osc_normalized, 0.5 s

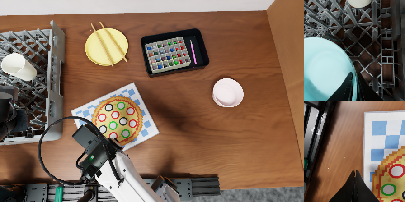R 105 -84 66, -12 15 -98, 91 40 -6, 0. L 269 219 134, 49 28 -83, 8 -96 -28, 5. Camera 135 -204 699, 27 -3 -96, -4 -100 2

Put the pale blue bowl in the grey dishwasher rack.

[-0.001, 0.002, 0.000, 0.000, 0.000, 0.000, 1.00, 0.000, 0.000, 0.000, 0.000, 0.000, 0.000, 1.00]
